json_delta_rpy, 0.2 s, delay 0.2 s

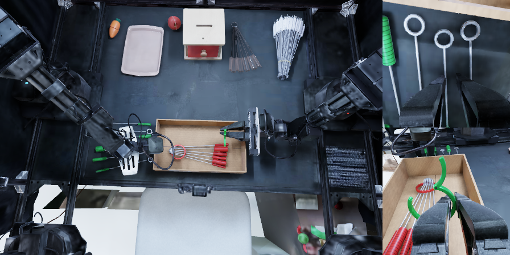R -134 -71 97, 1 100 -9, 100 -1 -2, 3. L -213 231 16, -1 0 -100, -98 -19 1, 12. Camera -312 20 831, 25 2 -97, 4 -100 -1

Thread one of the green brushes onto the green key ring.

{"right": {"grip": 0.00}, "left": {"position": {"x": 0.2, "y": 0.2, "z": 0.3}, "grip": 0.22}}
